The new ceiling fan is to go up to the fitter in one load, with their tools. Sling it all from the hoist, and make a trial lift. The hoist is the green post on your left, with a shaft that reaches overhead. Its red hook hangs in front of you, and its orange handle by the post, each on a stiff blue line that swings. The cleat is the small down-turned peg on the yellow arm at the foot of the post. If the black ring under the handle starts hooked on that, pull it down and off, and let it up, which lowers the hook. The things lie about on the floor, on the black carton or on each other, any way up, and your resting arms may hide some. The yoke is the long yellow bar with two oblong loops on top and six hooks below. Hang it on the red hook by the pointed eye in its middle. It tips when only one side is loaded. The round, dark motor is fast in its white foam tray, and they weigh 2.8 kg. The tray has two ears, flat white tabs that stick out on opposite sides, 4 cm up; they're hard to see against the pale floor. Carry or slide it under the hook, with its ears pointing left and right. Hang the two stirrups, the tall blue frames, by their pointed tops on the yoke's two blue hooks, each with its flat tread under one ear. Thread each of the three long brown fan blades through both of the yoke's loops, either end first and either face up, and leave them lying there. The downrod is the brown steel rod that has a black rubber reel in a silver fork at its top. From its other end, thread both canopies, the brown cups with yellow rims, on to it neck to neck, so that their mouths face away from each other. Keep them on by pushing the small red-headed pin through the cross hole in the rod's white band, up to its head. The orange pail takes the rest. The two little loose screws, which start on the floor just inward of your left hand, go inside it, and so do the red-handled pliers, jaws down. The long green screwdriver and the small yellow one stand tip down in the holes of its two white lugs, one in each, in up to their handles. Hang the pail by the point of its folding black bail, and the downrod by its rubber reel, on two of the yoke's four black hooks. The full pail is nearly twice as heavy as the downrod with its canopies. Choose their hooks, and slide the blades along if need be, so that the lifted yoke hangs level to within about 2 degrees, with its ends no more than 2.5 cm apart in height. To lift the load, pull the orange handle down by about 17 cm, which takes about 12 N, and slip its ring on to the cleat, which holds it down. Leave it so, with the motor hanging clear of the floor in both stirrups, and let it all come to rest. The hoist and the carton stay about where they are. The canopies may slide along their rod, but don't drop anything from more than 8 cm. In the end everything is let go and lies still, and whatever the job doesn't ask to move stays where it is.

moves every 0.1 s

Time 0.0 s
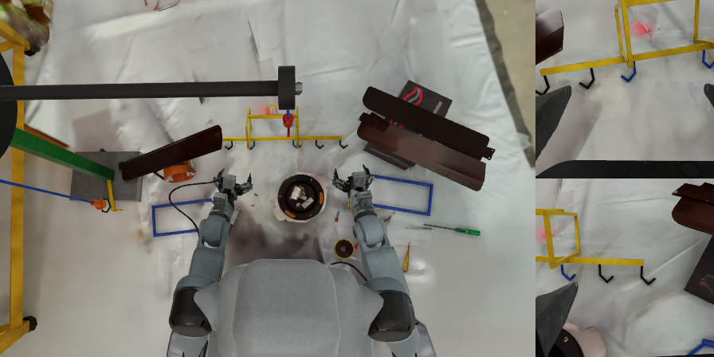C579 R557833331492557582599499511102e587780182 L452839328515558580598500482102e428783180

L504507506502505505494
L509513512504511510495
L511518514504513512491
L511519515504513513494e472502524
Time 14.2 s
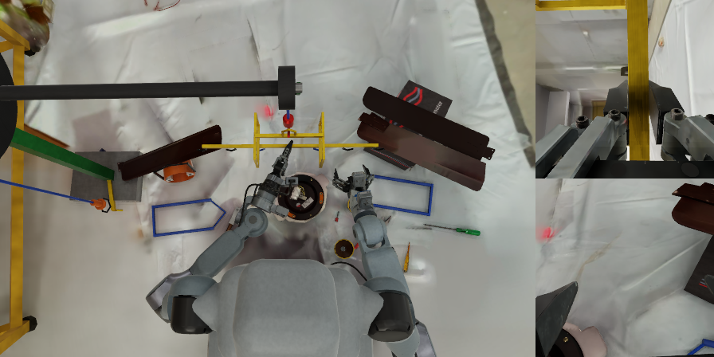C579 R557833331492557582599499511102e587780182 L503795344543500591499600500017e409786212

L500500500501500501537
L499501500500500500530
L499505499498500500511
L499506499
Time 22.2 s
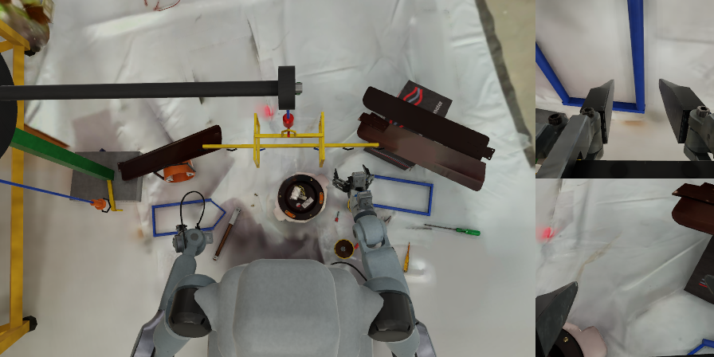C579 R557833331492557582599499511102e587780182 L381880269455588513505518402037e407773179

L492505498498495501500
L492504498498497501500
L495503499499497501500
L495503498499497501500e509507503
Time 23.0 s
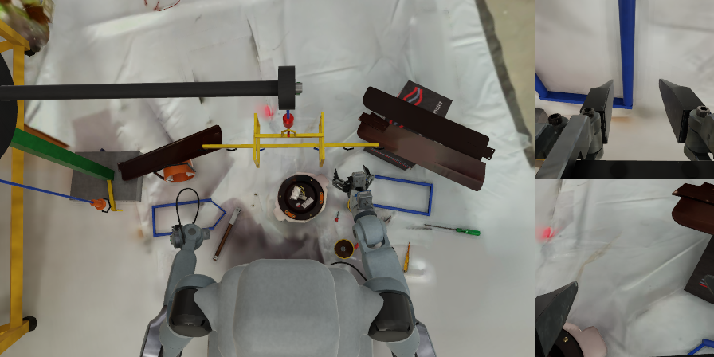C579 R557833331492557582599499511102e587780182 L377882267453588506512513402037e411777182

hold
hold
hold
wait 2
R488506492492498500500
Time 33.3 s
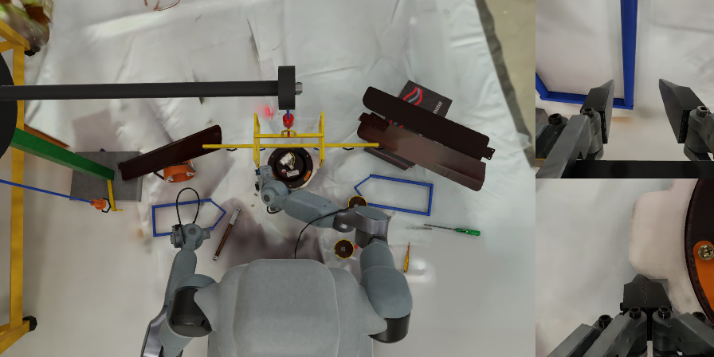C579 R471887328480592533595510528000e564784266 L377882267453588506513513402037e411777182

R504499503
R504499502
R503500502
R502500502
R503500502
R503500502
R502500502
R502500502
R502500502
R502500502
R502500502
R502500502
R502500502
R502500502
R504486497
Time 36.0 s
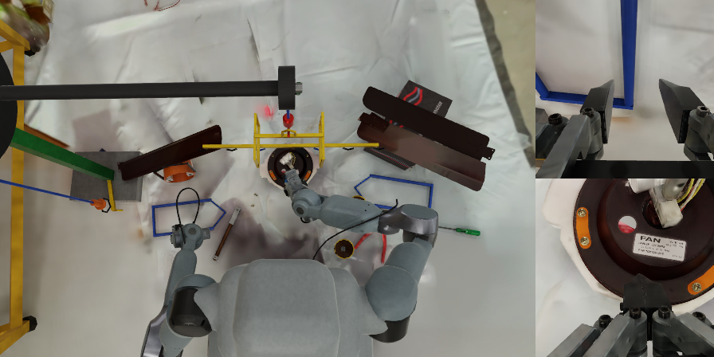C579 R502871324485590542591496542000e596771267 L377882267453588506513513402037e411777182

R522500493506500497500
R520502493507501498500
R525503497510503497500
R521505494507503497500
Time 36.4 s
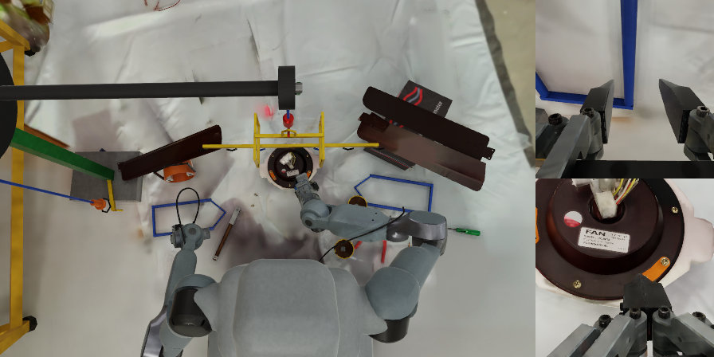C579 R516870325494583556592483536000e602770262 L377882267453588506513513402037e411777182

R518506498506504498500
R522504507509505499500
R525508513507506499500
R522511517504506500500e501505490
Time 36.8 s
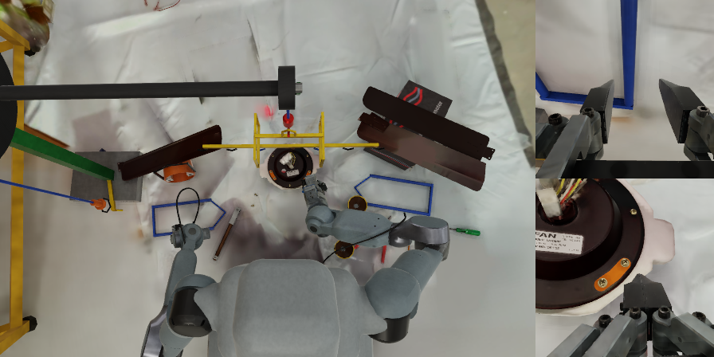C579 R526871330500575566594477526000e604771259 L377882267453588506513513402037e411777182

R512508527501505503500e498504496
R505509530498504505500
R501505525498503504500
R498504526497502505500
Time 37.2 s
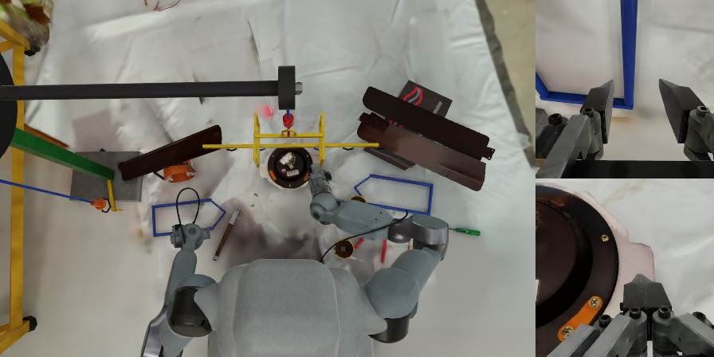C579 R531873341501575566596481520000e603771259 L377882267453588506513513402037e411777182

R493506529494502507500
R494505536494502506500
R495502523496501504500
R496505521496501504500e491503505
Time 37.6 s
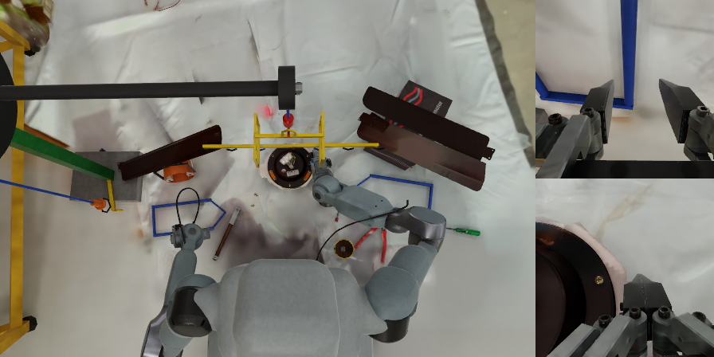C579 R529875354496579561598491518000e600770265 L377882267453588506513513402037e411777182

R493510524494501506500e486504507
R495508528494503506500
R497514517496502503500
R496521507
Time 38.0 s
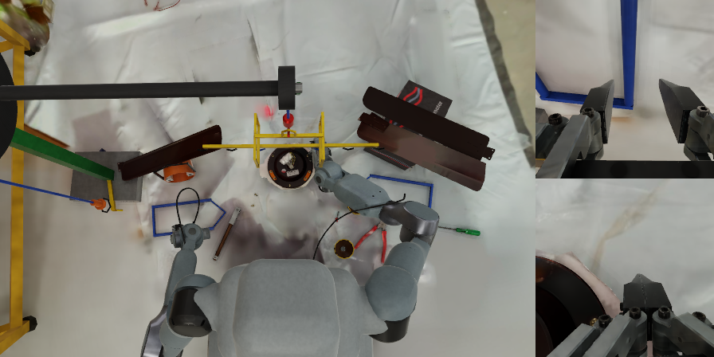C579 R529879363493582557599497516000e595772268 L377882267453588506513513402037e411777182

R496526497
R498526494
R498518488
R499510483
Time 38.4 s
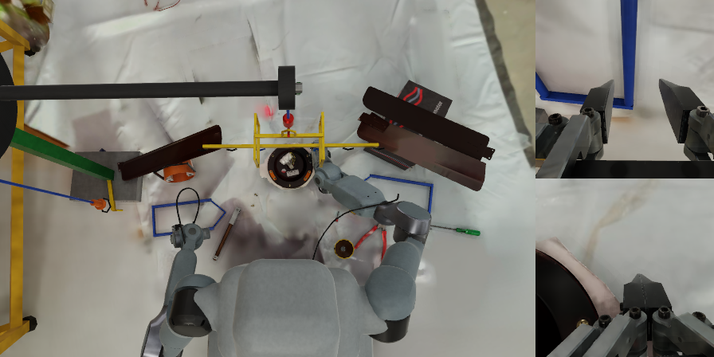C579 R530886362494582557599497515000e591774268 L377882267453588506513513402037e411777182

R498505483
R495503485
R493501487
R494503485
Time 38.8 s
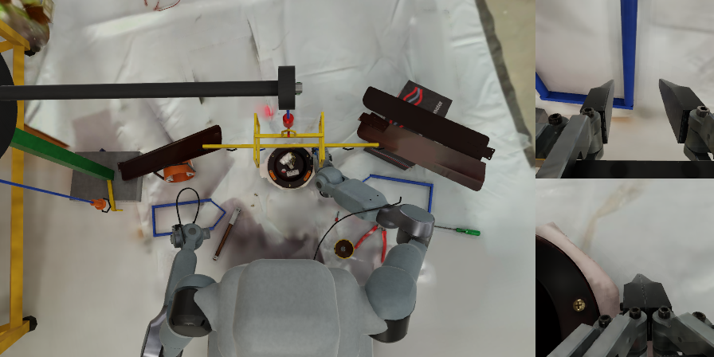C579 R531885360494582558599497515000e594774266 L377882267453588506513513402037e411777182

R495504484e504504490
R496505482498499502500e504504490
R496507481497499502500
R496508480497499501500
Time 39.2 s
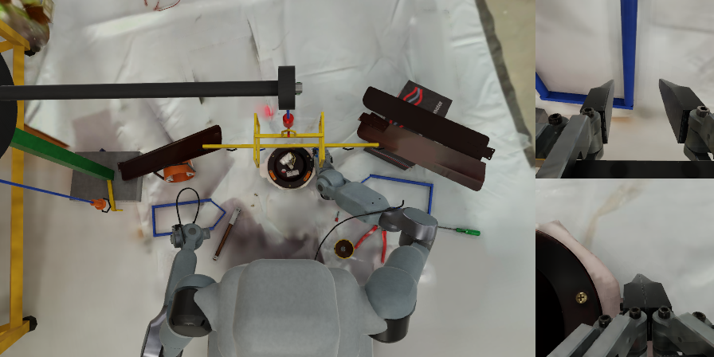C579 R531884358493581558599498515000e595774263 L377882267453588506513513402037e411777182

R495508482497499501500
R494509487497498500500
R493509491496498500500
R493509494496499500500
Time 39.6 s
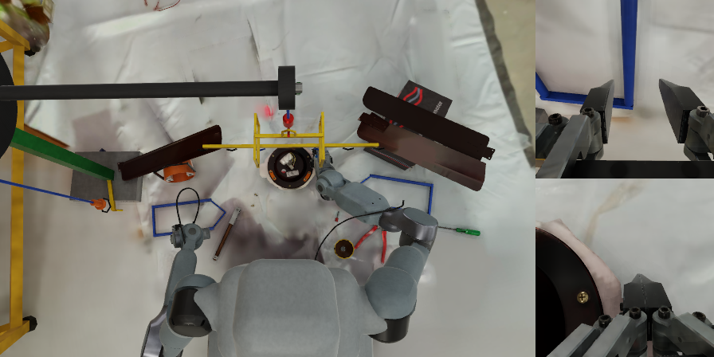C579 R531885358493581558599497515000e595774263 L377882267453588506513513402037e411777182

R494508494497499501500
R494507492
R495506491
R495506491
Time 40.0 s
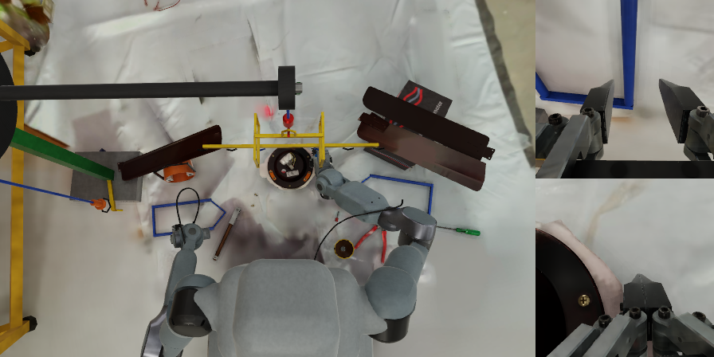C579 R530885358493581557599498515000e595774264 L377882267453588506513513402037e411777182

R495506491
R495506491
R495506491
R495506491
R496506492
R496506492
R496506492
R496506491
R496505491
R496505491
R496504491
R497503491
R498501490
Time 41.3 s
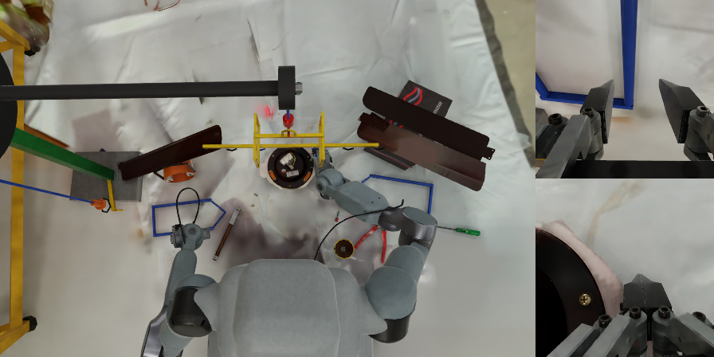C579 R530885358492582557599498516000e595774264 L377882267453588506513513402037e411777182

R498500491
R498501490
R497502489
R497503488
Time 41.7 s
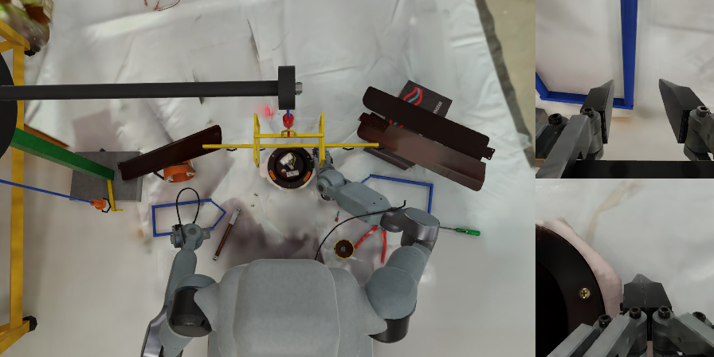C579 R531884356492582557599498516000e596774263 L377882267453588506513513402037e411777182

R497504488
R498504487
R498504486
R497505490
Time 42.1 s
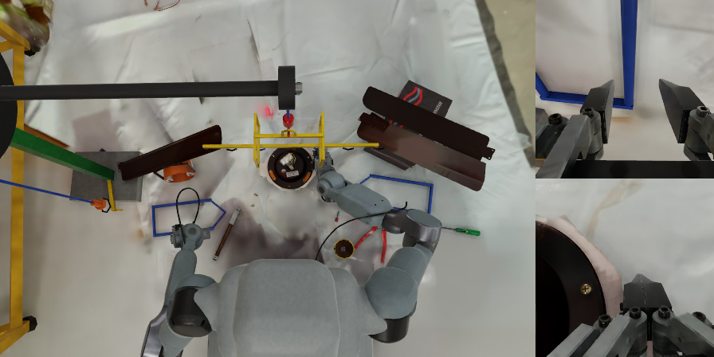C579 R531883355492581557599498516000e597774262 L377882267453588506513513402037e411777182

R496506494
R496506496
R496505497
R496504499
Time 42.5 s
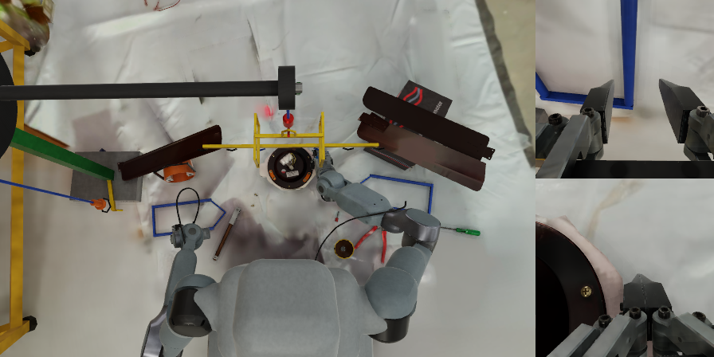C579 R531884356492582557599498516000e597774263 L377882267453588506513513402037e411777182

R495504501
R495503502
R495502504
R496501502
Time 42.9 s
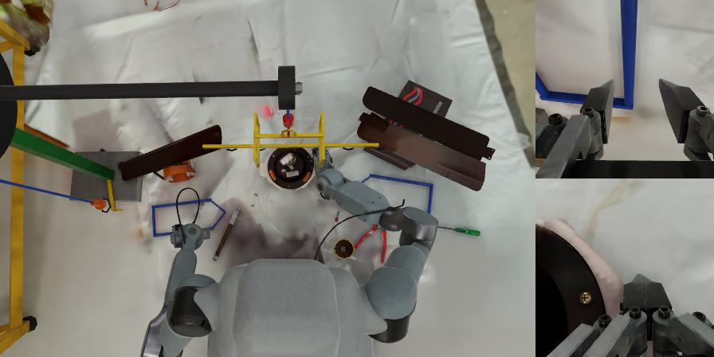C579 R531885357492582556599498516000e595774264 L377882267453588506513513402037e411777182

R496500500
R496499499
R496499499
R496500499
R496499499
R496499499
R496499499
R495499499
R495499499
R496499500
R496499500
R496499500
R498494504500500500514
R500489509500500500505
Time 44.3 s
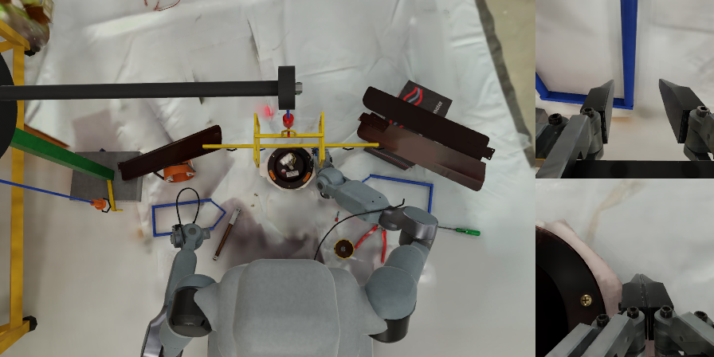C579 R530884358493583556599498516004e596773264 L377882267453588506513513402037e411777182

R506479507500500501514
R512472501500500501510
R514468496501499500528
R511466494501499501522
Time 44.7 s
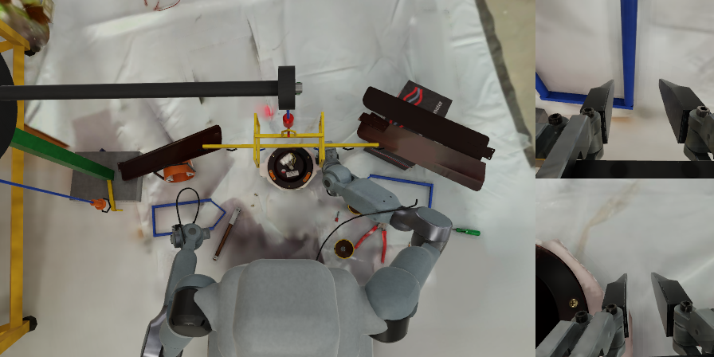C579 R537874357493583556599498516027e603769263 L377882267453588506513513402037e411777182

R504479495500499501514
R498491499
R495498499
R498499500e499503496
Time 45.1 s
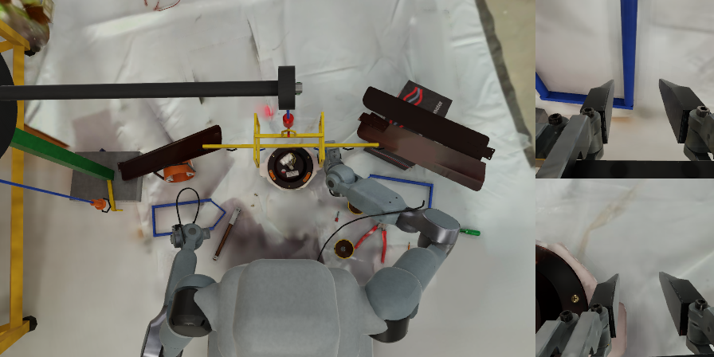C579 R538870357492583556599498517035e607767262 L377882267453588506513513402037e411777182

R498499500e499503496
R498500499
R497500498
R497500499
R497500499
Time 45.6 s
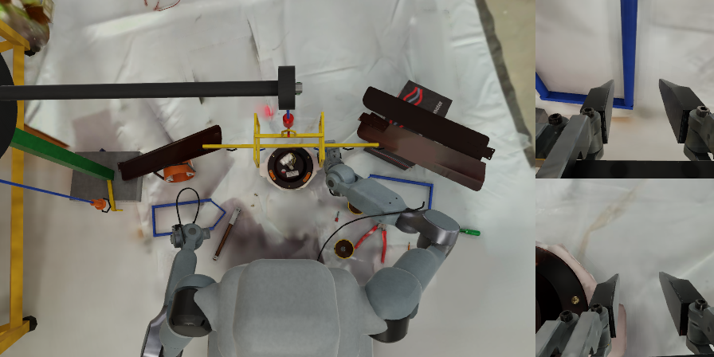C579 R538870357492583556599498517035e606767261 L377882267453588506513513402037e411777182

R498500499
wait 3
Re500501499
R497498500501498501500e501501498
R493496501502496502500e502501497
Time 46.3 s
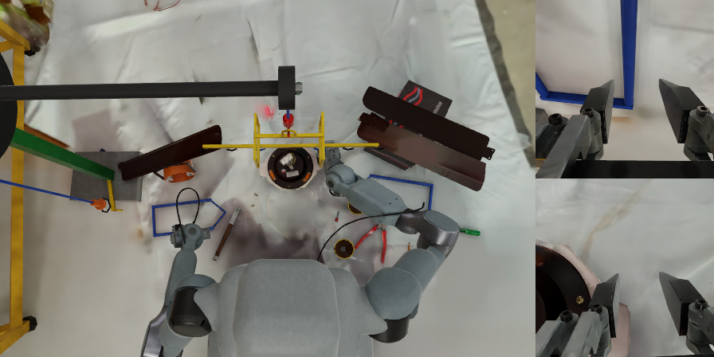C579 R536869357491582556598499518035e606768261 L377882267453588506513513402037e411777182

R492494502503495502500e503501495
R491492502503493501500e504501494
R489491500504491501500e505501492
R488489500505489502500e506501490
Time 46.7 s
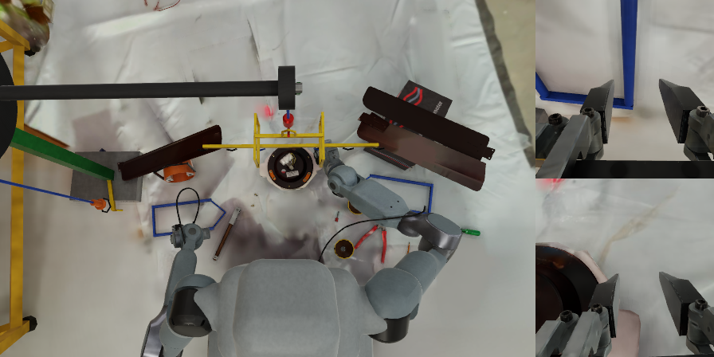C579 R531865358482578559595499531035e608768258 L377882267453588506513513402037e411777182

R487488497504488502500e507501489
R488487495504487501500e507501488
R487487492505485500500e508500487
R490489488504484499500e509500486
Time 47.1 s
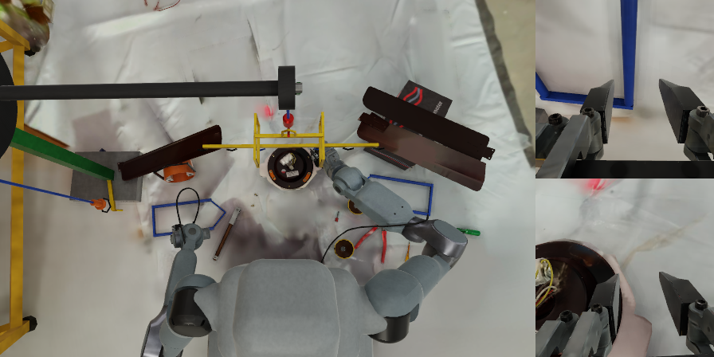C579 R526861357470574560588497548035e610768253 L377882267453588506513513402037e411777182

R493490485503483498500e509500485
R496491483503483497500e509499484
R500494479503483496500e509499484
R504498475502482494500e510498483
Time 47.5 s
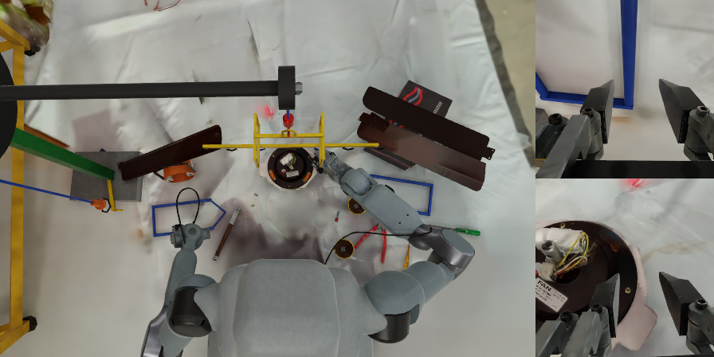C579 R524857349459574554572490569035e614768247 L377882267453588506513513402037e411777182

R511501473500483492500e510497483
R517503472499483491500e509497483
R523505471499484489500e510496483
R531507470498485487500e510495483
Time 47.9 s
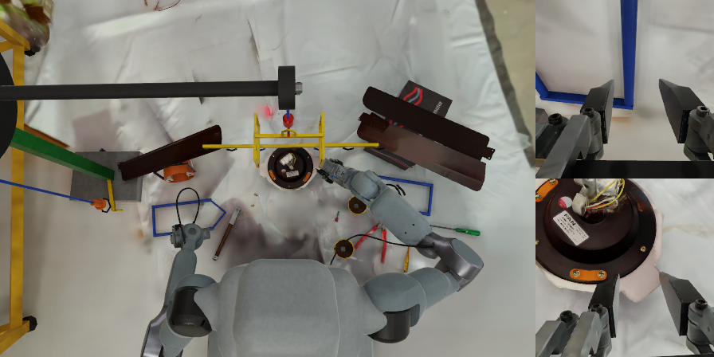C579 R530859337458580542550482585035e617767240 L377882267453588506513513402037e411777182

R536508469496486486500e509495483
R544508471495488484500e509495484
R549506472495489483500e509494484
R554504473495491483500e509493484
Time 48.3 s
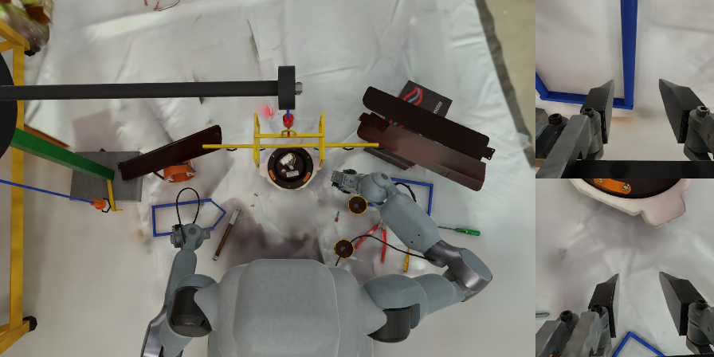C579 R550863322474593527525479595035e621764233 L377882267453588506513513402037e411777182

R558502475494493482500e509492485
R561499476494494481500e508492486
R561495478494496482500e508492487
R561491478494498482500e508492487
